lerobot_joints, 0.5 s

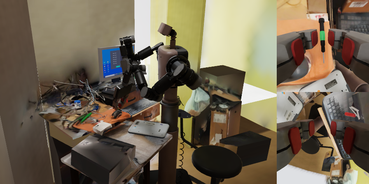R joints -30 84 -135 106 80 -122 -114, 284 -206 212, -19 22 -96, 32 -91 -27, 46. L joints -128 -117 157 -81 -20 91 -31, 413 -65 113, 21 -40 -89, -77 -63 10, 31. Camera 440 1775 919, -10 -93 -34, -99 10 0
{"right_j1.pos": -29.8, "right_j2.pos": 84.0, "right_j3.pos": -135.0, "right_j4.pos": 106.3, "right_j5.pos": 80.5, "right_j6.pos": -122.1, "right_j7.pos": -114.1, "right_grip.pos": 44, "left_j1.pos": -127.9, "left_j2.pos": -116.8, "left_j3.pos": 157.0, "left_j4.pos": -80.9, "left_j5.pos": -20.1, "left_j6.pos": 90.8, "left_j7.pos": -31.3, "left_grip.pos": 29}

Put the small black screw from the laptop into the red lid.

{"right_j1.pos": -34.6, "right_j2.pos": 83.9, "right_j3.pos": -135.0, "right_j4.pos": 109.3, "right_j5.pos": 79.4, "right_j6.pos": -119.2, "right_j7.pos": -112.4, "right_grip.pos": 43, "left_j1.pos": -128.1, "left_j2.pos": -117.0, "left_j3.pos": 157.0, "left_j4.pos": -80.9, "left_j5.pos": -20.1, "left_j6.pos": 91.0, "left_j7.pos": -31.5, "left_grip.pos": 31}
